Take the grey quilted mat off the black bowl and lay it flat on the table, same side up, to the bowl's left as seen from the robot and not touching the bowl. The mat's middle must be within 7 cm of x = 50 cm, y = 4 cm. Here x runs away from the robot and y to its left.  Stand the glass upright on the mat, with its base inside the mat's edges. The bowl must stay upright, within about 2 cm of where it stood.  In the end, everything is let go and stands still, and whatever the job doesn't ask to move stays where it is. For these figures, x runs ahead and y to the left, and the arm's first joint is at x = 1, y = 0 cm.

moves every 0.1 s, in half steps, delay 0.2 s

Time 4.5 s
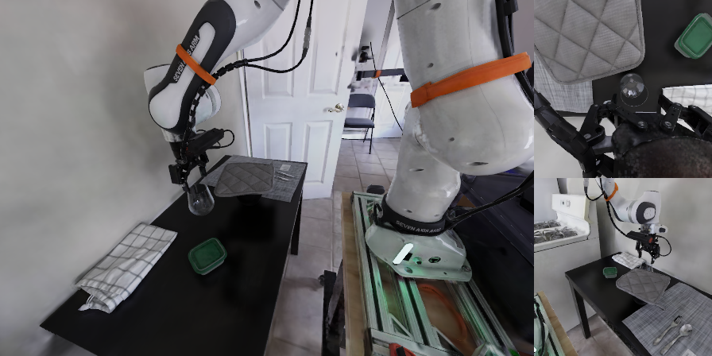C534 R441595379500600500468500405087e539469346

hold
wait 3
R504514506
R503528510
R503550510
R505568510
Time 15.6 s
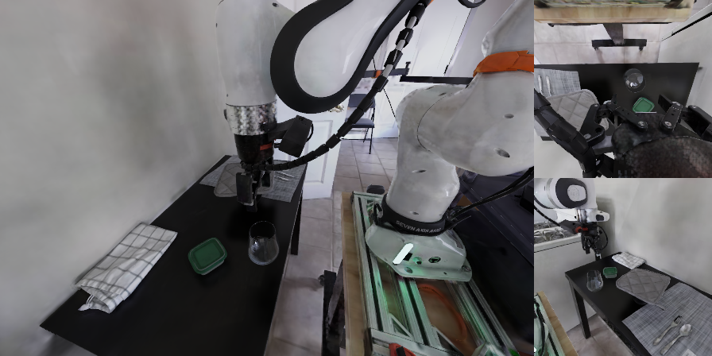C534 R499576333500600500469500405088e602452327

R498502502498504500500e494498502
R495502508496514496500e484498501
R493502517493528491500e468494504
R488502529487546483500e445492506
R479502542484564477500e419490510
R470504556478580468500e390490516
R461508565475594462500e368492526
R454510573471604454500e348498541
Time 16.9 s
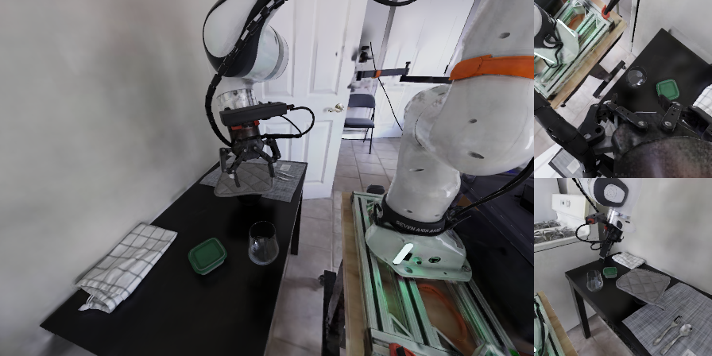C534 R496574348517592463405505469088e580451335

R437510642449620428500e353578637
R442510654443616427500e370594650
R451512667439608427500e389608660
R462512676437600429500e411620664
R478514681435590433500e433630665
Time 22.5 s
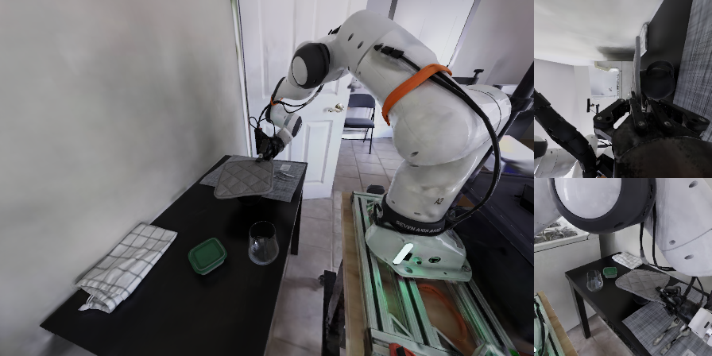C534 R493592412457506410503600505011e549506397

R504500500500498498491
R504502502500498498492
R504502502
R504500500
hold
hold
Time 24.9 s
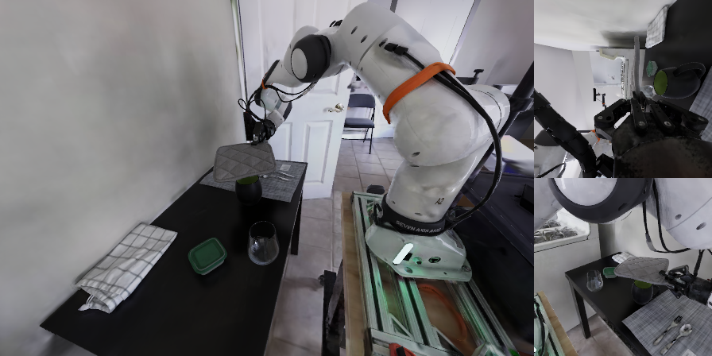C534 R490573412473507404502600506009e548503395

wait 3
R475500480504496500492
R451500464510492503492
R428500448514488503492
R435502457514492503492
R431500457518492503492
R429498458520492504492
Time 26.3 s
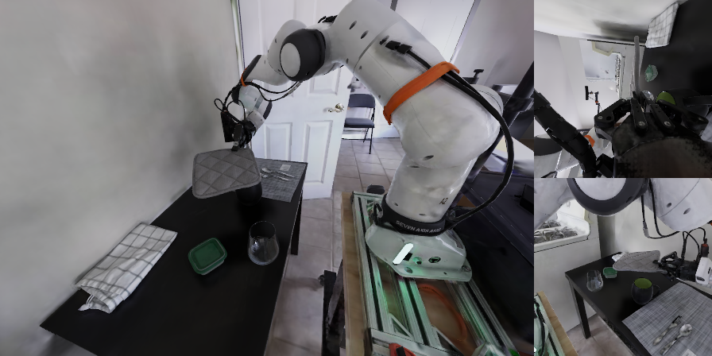C534 R473573399485515402497599516009e539501388

R438500467518496501492
R435500463518494501492
R433500461520494504492
R425500458522492504492
R425520458528490506492
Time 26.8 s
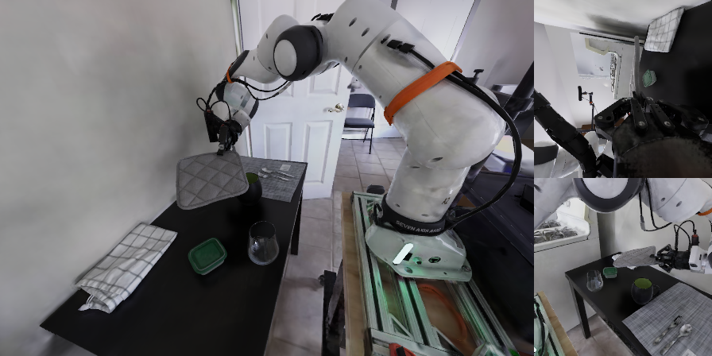C534 R462573391491522403494597523009e534501383

R427538460535490509492
R448568474541492511492
R469586488545492515492
R488574499537494517492
R506570504523498512492
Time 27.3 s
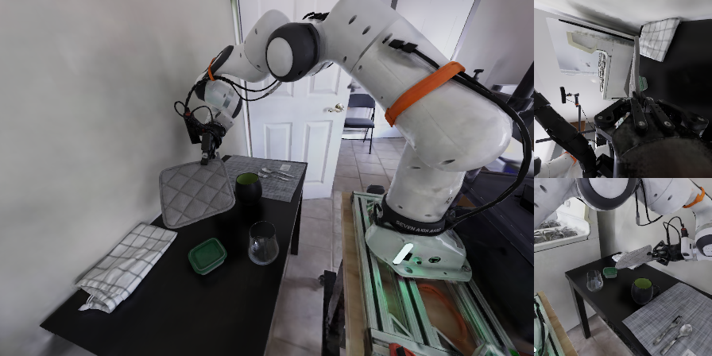C534 R449579384497538408488592538009e529501378

R513564507512502507492
R517564507504504504492
R517568507500504502492
R516566505494502502492
R514562503492502499492
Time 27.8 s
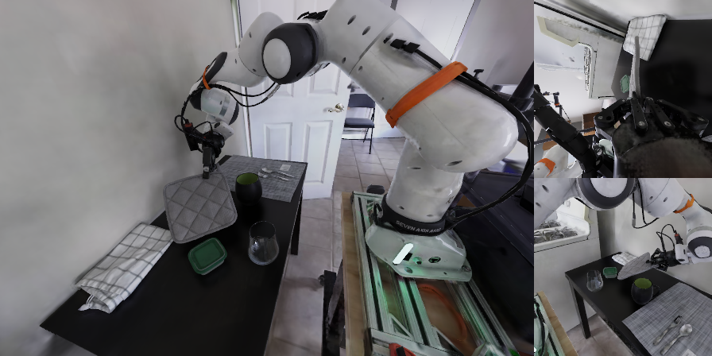C534 R449591383498547412484587547008e527502375

R510552501488502499492
R506540498486502499492
R502528496484502501492
R500522498484504501492
R496518498484504501492
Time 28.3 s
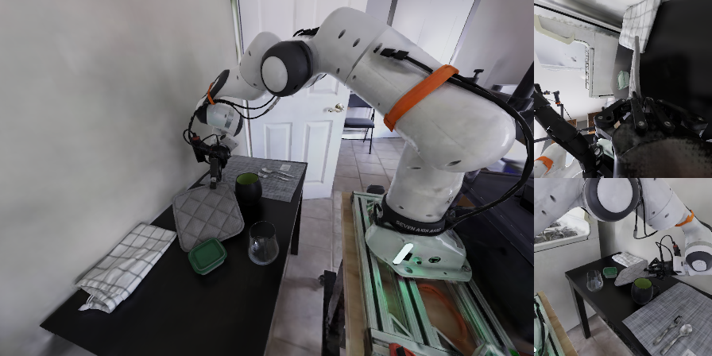C534 R454602383499542409487590542008e526508378

R494516498486504499492
R494514498486506499493
R492512495486506497493
R490510497488506499493
R488506499490506499493
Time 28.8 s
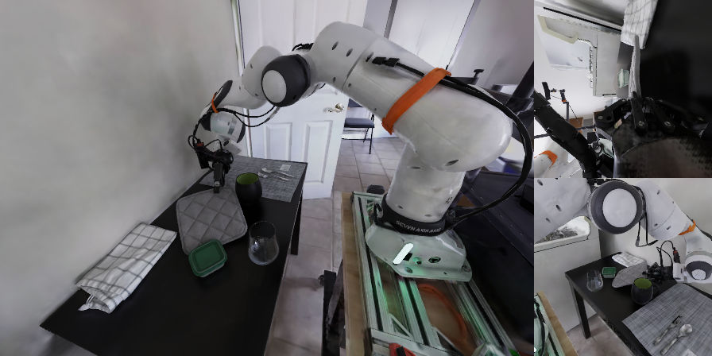C534 R456606382500536407489593535008e526514380

R486500499492506499493
R486496501494506502493
R484494501496506502493
R484494501496504502493
R486494501496506502493
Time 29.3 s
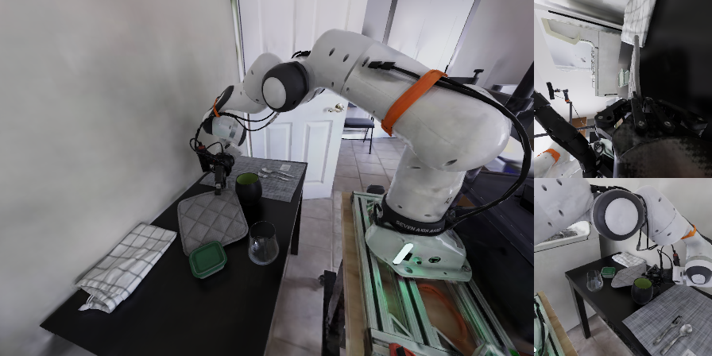C534 R457607382501533405490594532007e526518382

R488496501
R494498500
hold
hold
hold
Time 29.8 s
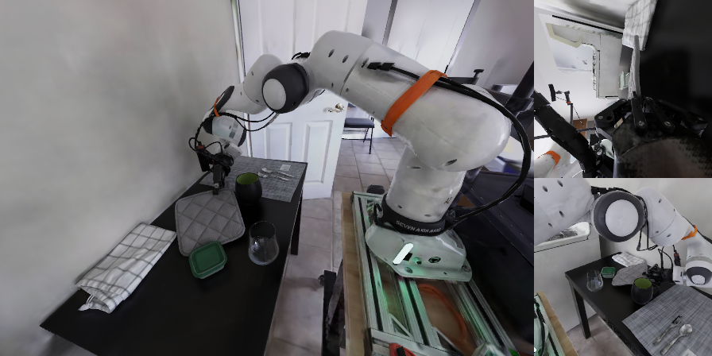C534 R455607382498531405490595531007e526518382

hold
hold
R502510500512500497522
R504522500525502494522
R502532496539502493540
R505536490547502490530
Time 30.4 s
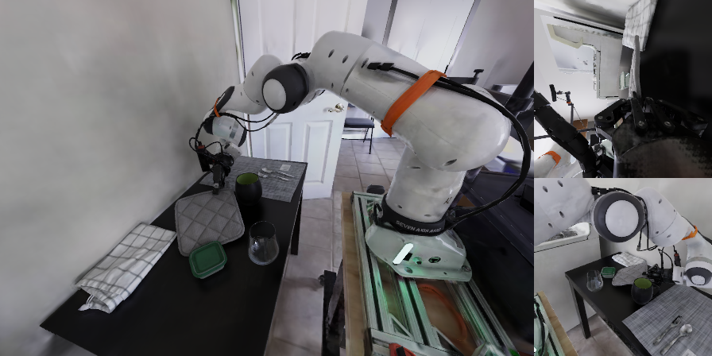C534 R454607382498531405491595531013e526518381

R511528485551500488539
R517524481553500488529
R523516486551500490537
R529510490549500490527
R534504503545500491521
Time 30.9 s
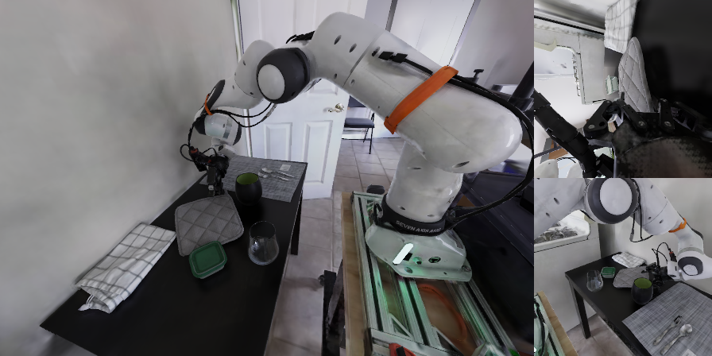C534 R450614381497552414496585552061e523509374

R535502515541502491511
R536504533545500493500
R534506549550500496500
R531460537554498496500
R529410516556498496500
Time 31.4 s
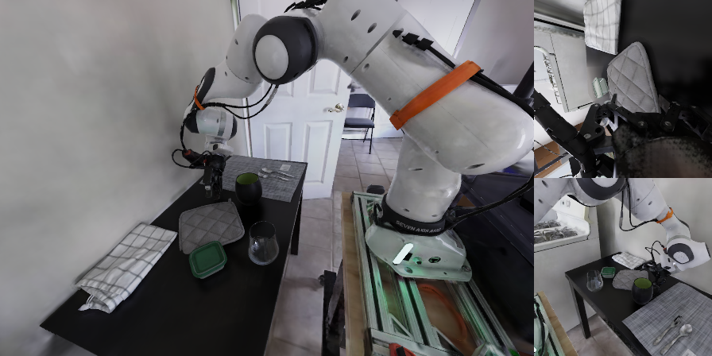C534 R450616382498570429501571570087e522497363

R525368484554496498500
R525344458552496500500
R533382460538496501500
R540430471524498502500
R545478491514498501500
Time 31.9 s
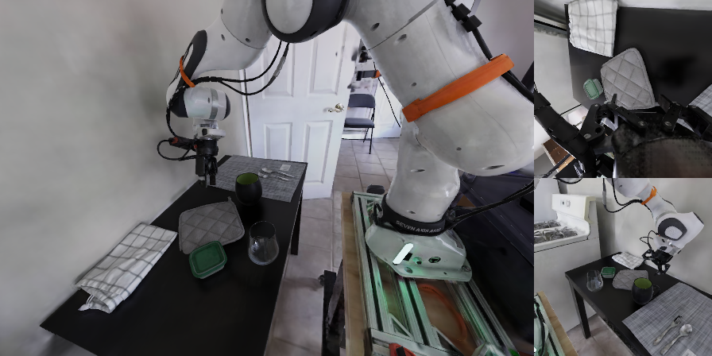C534 R448600383500588452502548588087e527482351

R545506511510498501500
R539514517510498499500
R531508514508496501500
R522500506506496500500
R514494499504494502500
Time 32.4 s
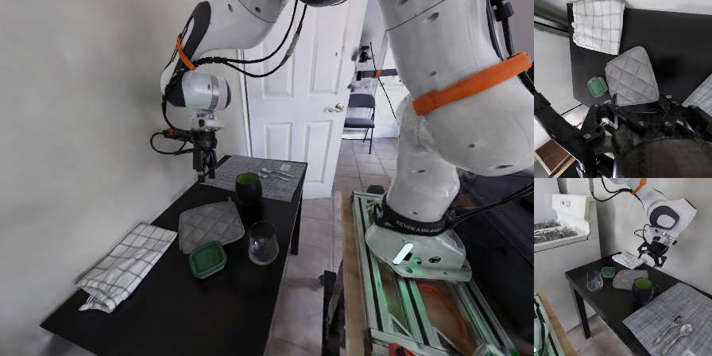C534 R451594381500590457503543590087e533473346

R508492497
R504496496
hold
hold
R498504504
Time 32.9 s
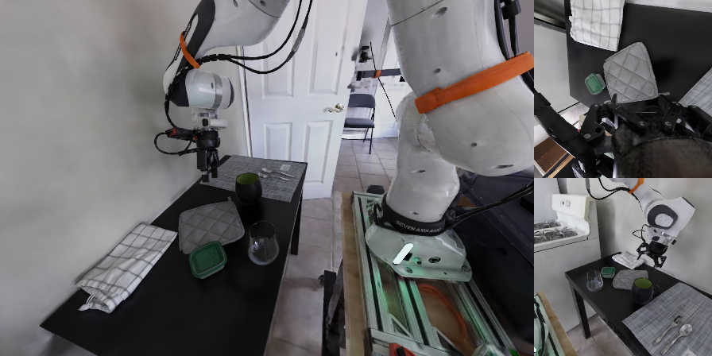C534 R453594381500591459501541591087e535472345

R498504504
R496504504
R496504502
R496504502
R496504502
R496504502
R477512482508494501500
R457520461514486503500
R438526441520480504500
R450522448516484501500
R446524448518484501500
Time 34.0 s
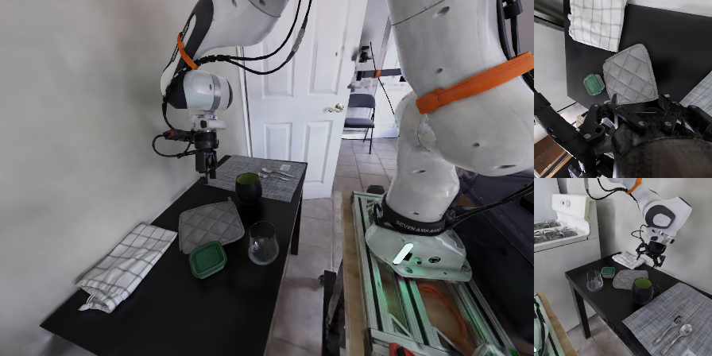C534 R451595378500593462497537593087e534472343

R444524452520484502500
R436526449522482504500
R449520458518488501500
R447522454518488501500
R443522454520486502500
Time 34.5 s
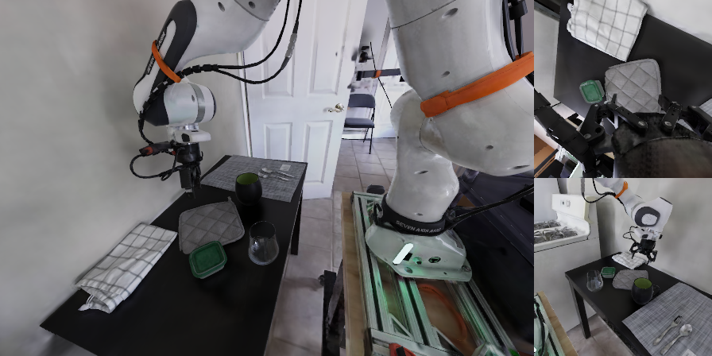C534 R441599367502597474483526595087e531474336

R434524447522484504500
R447520458518488501500
R443524454518488503500
R441528453520486504500
R436530451524484504500
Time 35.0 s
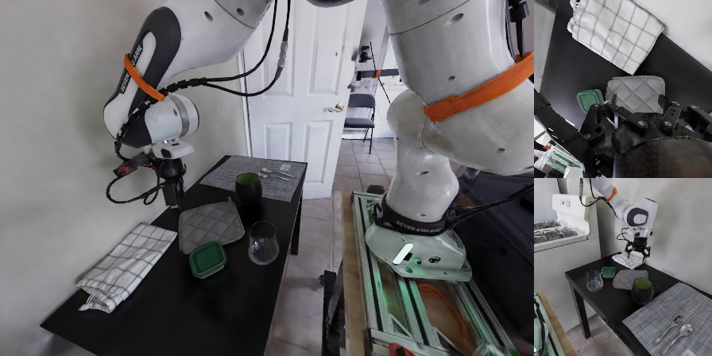C534 R432603357502599486471514595087e527477330

R438548451522486504500
R443564454518488503500
R460584473512494501500
R477598492506500500500
R486576505
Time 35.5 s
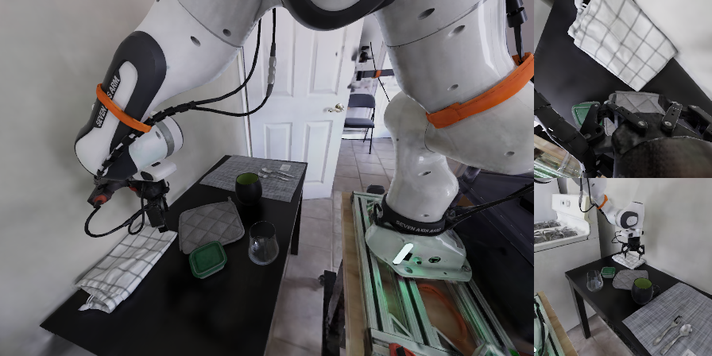C534 R424609348500600498459502591087e523483323

R489566509
R488556503498506502500
R488544499496506502500
R490538497496506502500
R494528498494506502500
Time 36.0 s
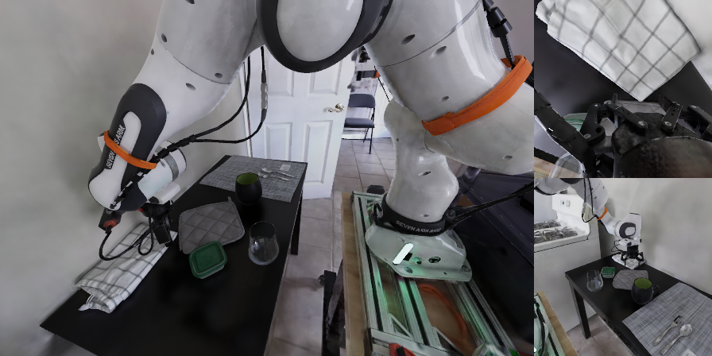C534 R423623348501600502458498591087e518491321

R498518498494506504500
R504510500494506504500
R512506501494506504500
R520504502494506502500
R524502500492504501500
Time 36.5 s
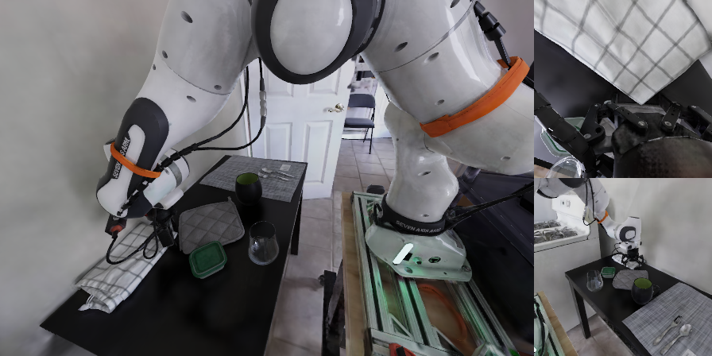C534 R424627350501600503458498591087e516493321

R528498500492504501500
R534498503492504501500
R534496501492504501500
R534496499492504501500
R526494496492504501500
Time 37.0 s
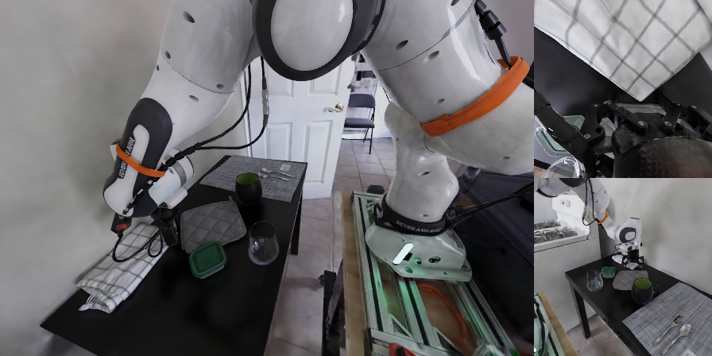C534 R426628352501600503459497591087e517493322

R521490492492504501500
R513468489492504501500
R505446486492502501500
R507402485492502501500
R515366485494502500500
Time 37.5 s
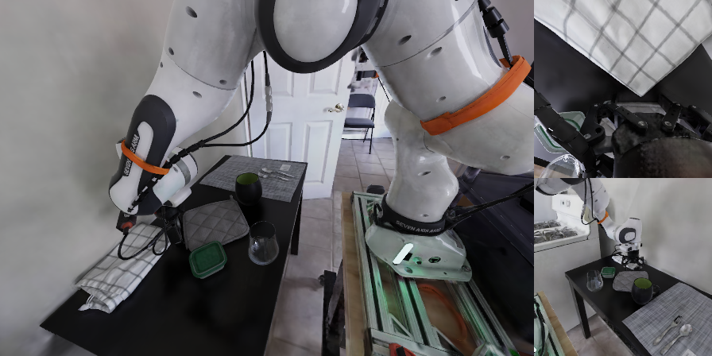C534 R428627352501600503459498591087e518490322

R542344479494490498500
R566338475494478496500
R568382473494482496500
R562428479494488496500
R549470486494496494500
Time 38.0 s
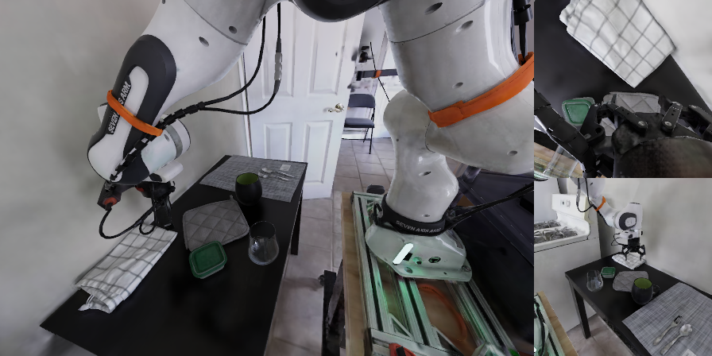C534 R427606351498600503454497589087e525480322

R539494493496498494500
R530500496496500494500
R524498496498500494500
R518492495
R512490495
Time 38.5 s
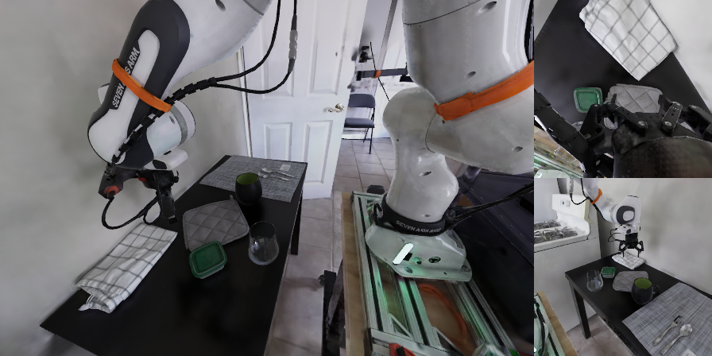C534 R432601350499600501451499587087e531473323

R506490496
R502492498
hold
hold
hold
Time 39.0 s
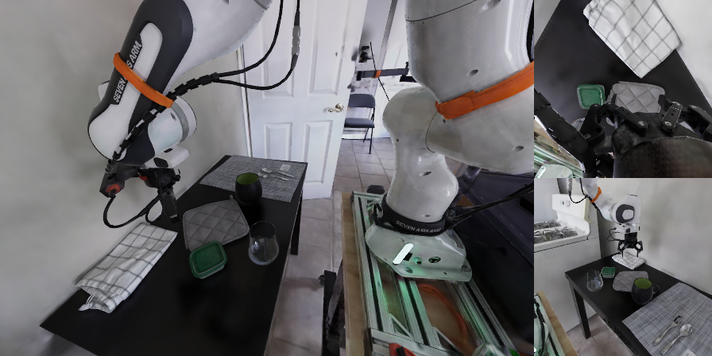C534 R434599349500600500451500587087e532472323

R498504500
R498504500
hold
R498502502
R498502502
R498502502
R498502502
R525496494500492500500
R553490484500486500500
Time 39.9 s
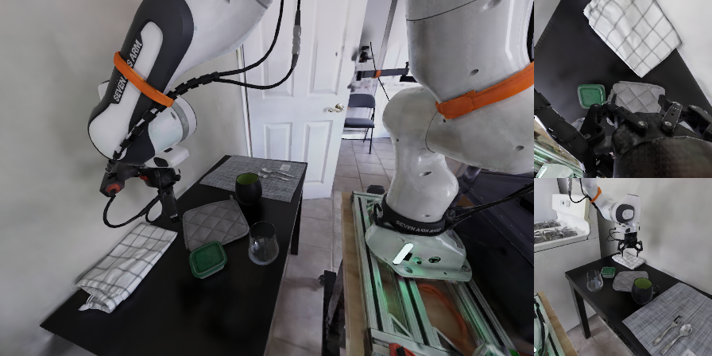C534 R434599349501600500451500587087e533472323

R578482476500480502500
R568476477498480504500
R576470476498478506500
R582468476496476506500
R592468475498474506500
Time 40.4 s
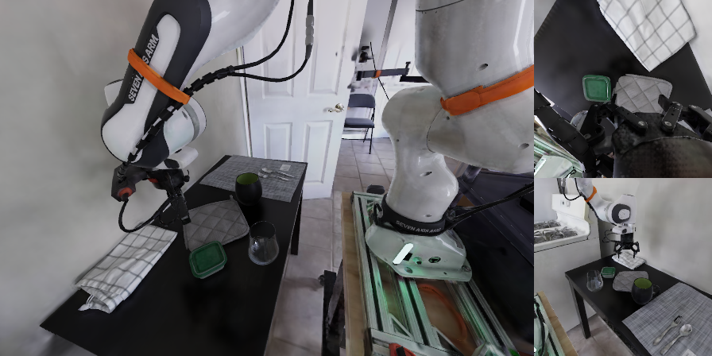C534 R443599346503600501445501584087e538468323

R574472478497478508500
R576470476497478508500
R578470474495476508500
R588470473495474508500
R570474477495478508500
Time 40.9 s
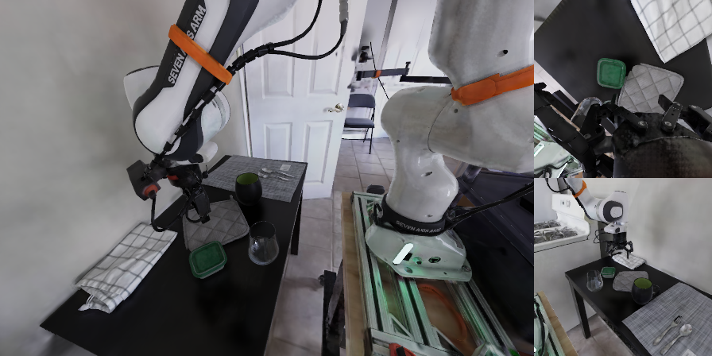C534 R456595343503600502436501577087e549460325

R574474476495476508500
R578476474495476508500
R586478473497472508500
R566480477495478508500
R568486473495484508500
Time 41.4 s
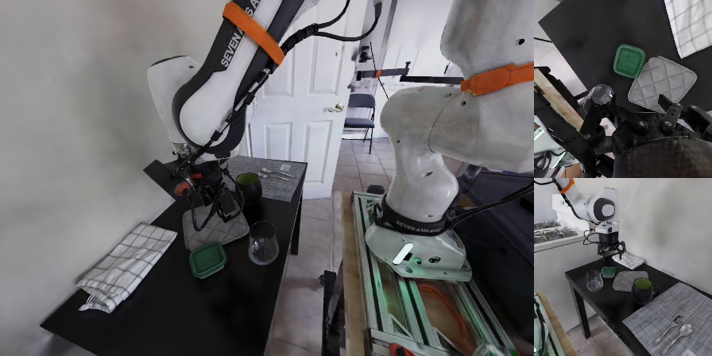C534 R471592339504600502427502568087e561455330

R572492471495490510500
R577498470497494510500
R562498473497498508500
R556498476497498508500
R546498481497500508500
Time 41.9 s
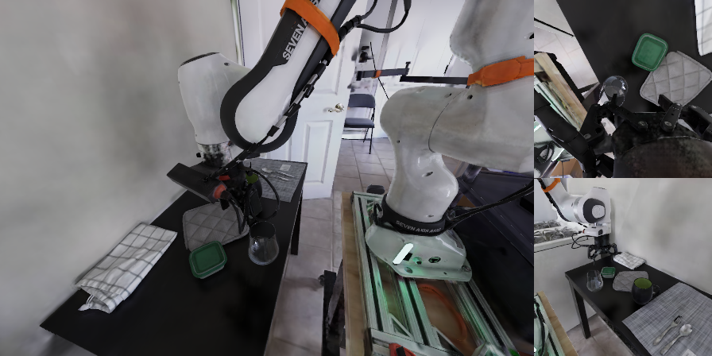C534 R485592335504600502422502563087e573452334

R539500487497500510500
R533500488497500510500
R527498492497500508500
R519496493497500508500
R512494495499502508500
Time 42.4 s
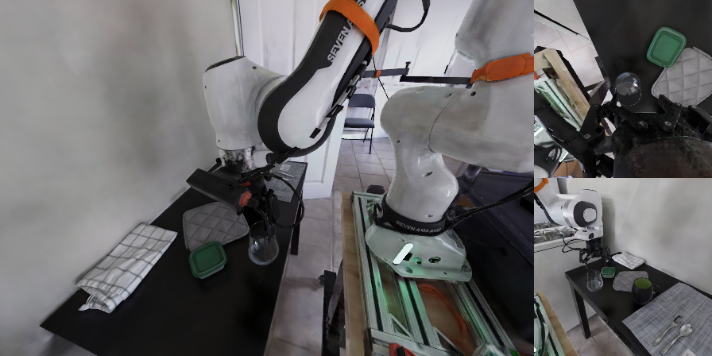C534 R495594332504600501422502562087e580451337

R510496495499502508500
R510496495499500508500
R510498497499500508500
R504496498499500508500
R500494500499502508500
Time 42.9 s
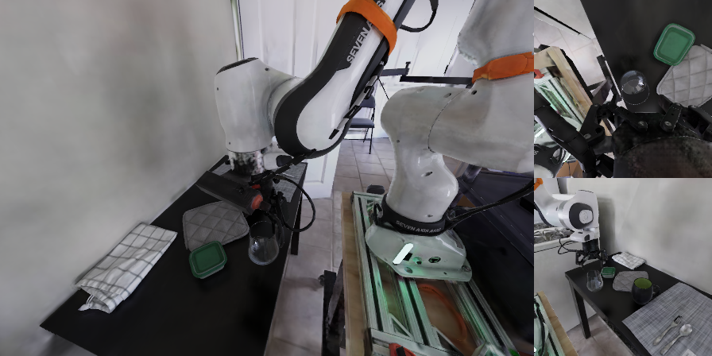C534 R499595330504600501422503562087e584451338

R494492502499502508500
R492492501499500508500
R490492503499500508500
R490494503499500508500
R492494503
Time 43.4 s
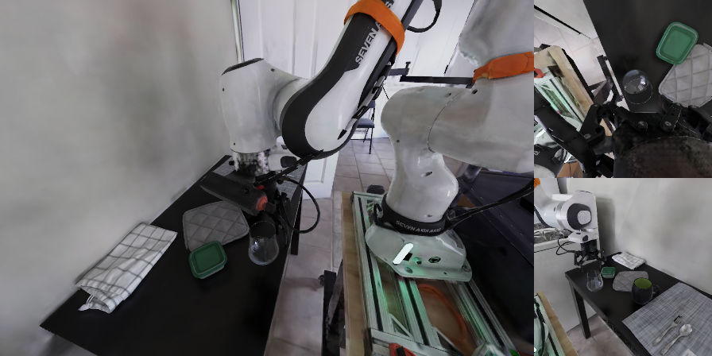C534 R500595330503600500422502562087e585451338

R496496502
hold
hold
hold
hold
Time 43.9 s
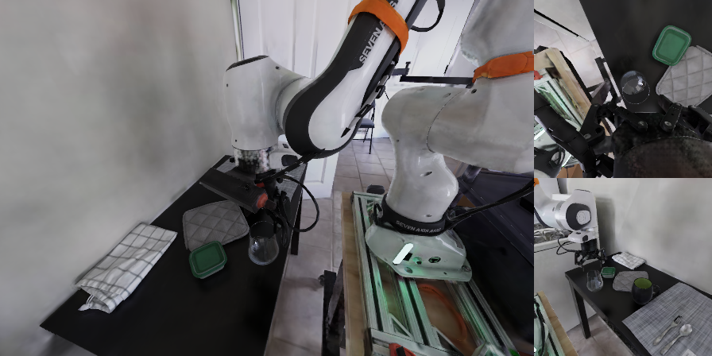C534 R499594330500600500422500563087e587451338

hold
R498510500
R498516498
R496534498
R496550498
R496564498
R496570498
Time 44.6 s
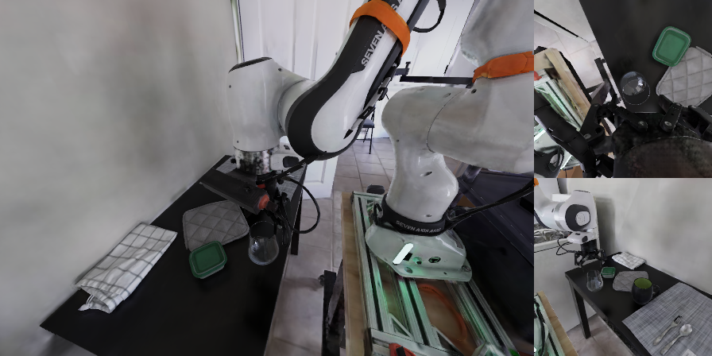C534 R499595330498600500422499562087e586451338

R496562498
R494552498
R494534496498500496460
R492522495498500496460
R490512495498500498460
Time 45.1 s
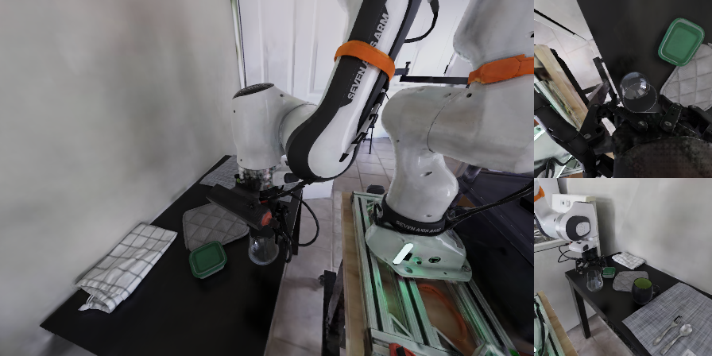C534 R500604330499600501422498562086e576451334

R490508495498500498460
R490508495498500498460
R490508495498500498460
R490508497
R494510500
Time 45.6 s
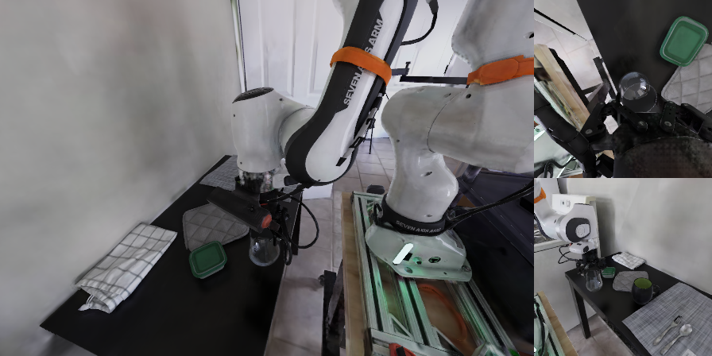C534 R500605330499600500422499562074e574451334

R498508504
R502508504
R506484504
R508460505
R499416512
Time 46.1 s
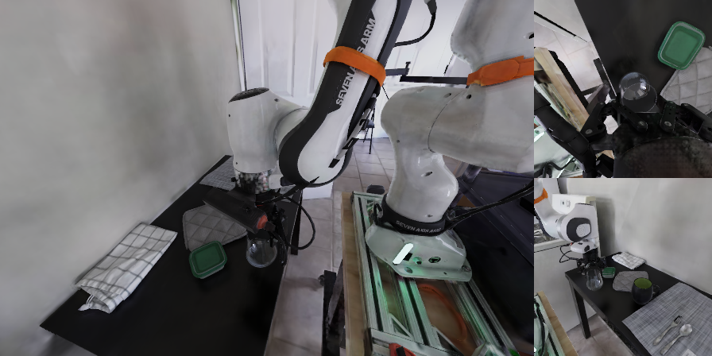C534 R498605329499600499422499562074e574452333

R488374519
R485380519
R491402517
R503436512
R511462509
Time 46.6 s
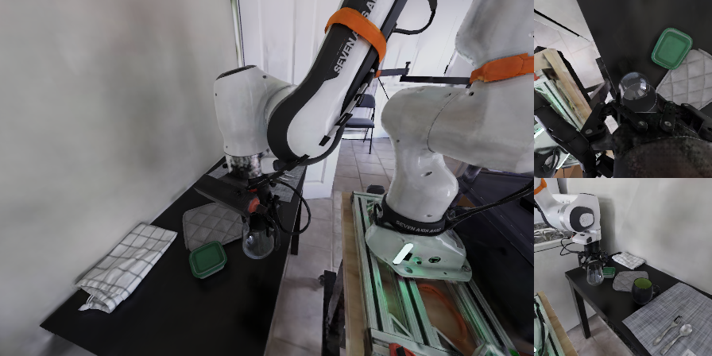C534 R495595330501600499421502561074e580451336

R513474509
R513478509506502500490
R509478509
R506480504
R504486502
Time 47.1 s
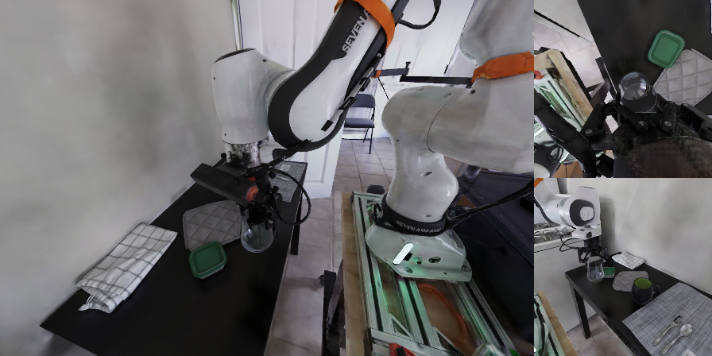C534 R496591331501600500421501562074e586451337

R504492498
R502500498
hold
R498506500
R496504500
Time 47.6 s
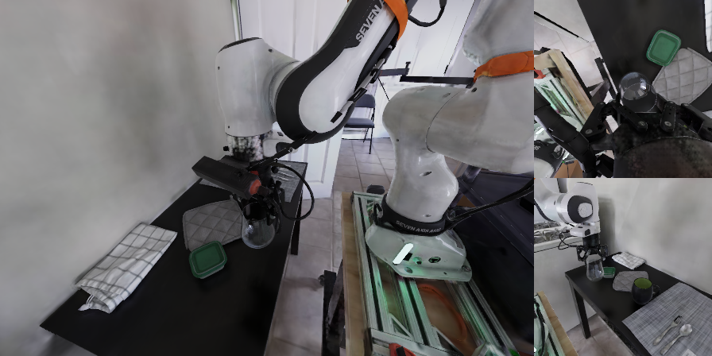C534 R497588331500600500422500562074e590451338

R496504500
R496504500
R496504500
R496504500
R496504500
R494502500
R494502500
R492500499
R492500499
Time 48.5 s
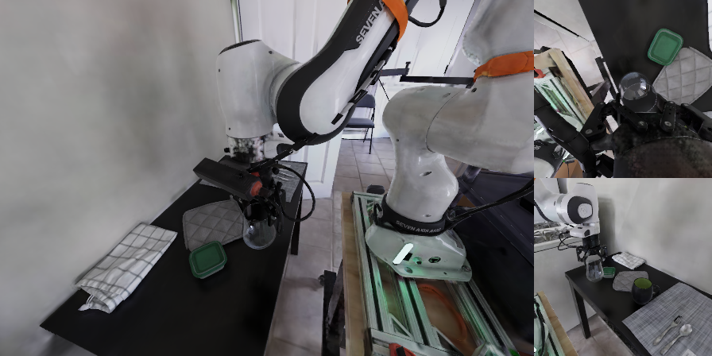C534 R497589331500600500422500562074e590451338

R494498500
R496500500
hold
hold
hold
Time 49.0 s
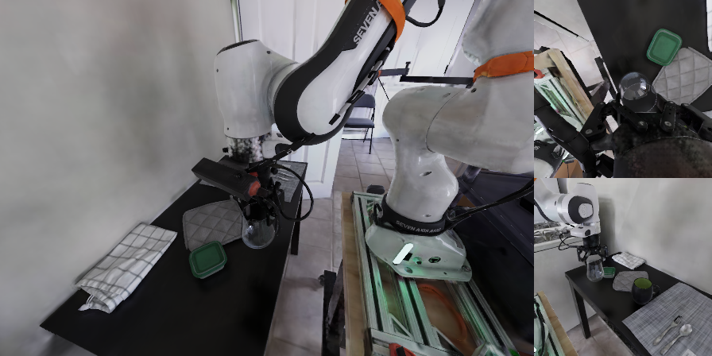C534 R496589332500600501422500562074e588451338

hold
R477500516
R453500537
R434500553
R444502548
R440506554
R436508555
R427506563
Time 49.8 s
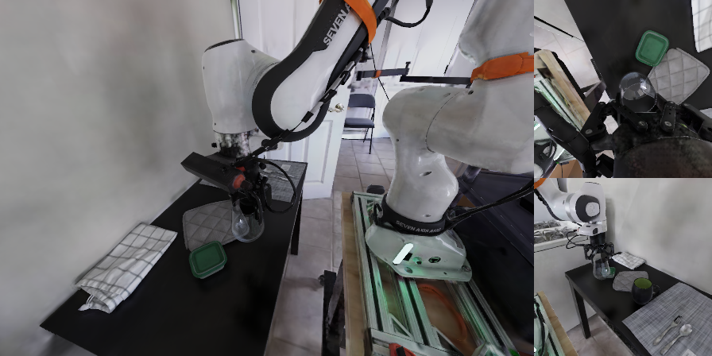C534 R489588337499600501422498563074e583451337

R444504550
R442504552
R440504554
R431502561
R446502550
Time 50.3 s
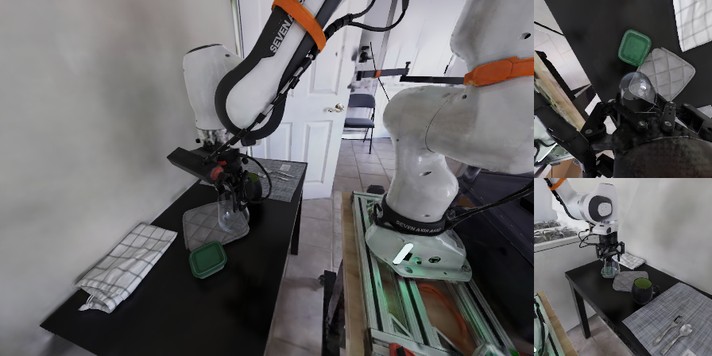C534 R477589346498600502422498563074e572452335

R446502552496498494490
R444502552496498494490
R435500559496498494490
R450498546496500494490
R452514546494500494490
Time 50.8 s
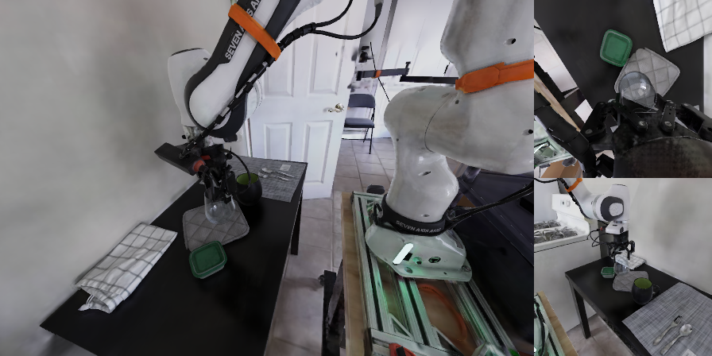C534 R466589355497600502422497562074e561455333

R452528544494498494490
R465554535494498494490
R478576524494498494490
R489572511496498494490
R492558505
